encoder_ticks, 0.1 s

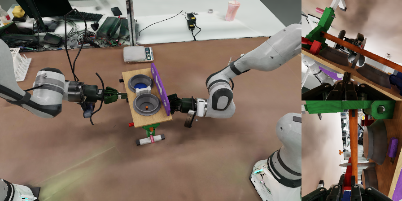R joints 146 -53 -126 -142 114 126 76, 354 -86 122, 19 98 3, 1 -3 100, 15. L joints -14 11 -19 -143 -110 115 -49, 346 65 204, -4 -98 -19, 91 4 -42, 1. Camera -202 3 857, 62 -6 -79, -10 -99 0
3712,1441,614,429,3344,3480,2909,15,1893,2172,1827,422,795,3361,1485,1

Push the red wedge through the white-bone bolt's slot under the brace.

3724,1433,626,434,3355,3496,2898,0,1886,2176,1823,428,789,3374,1482,0
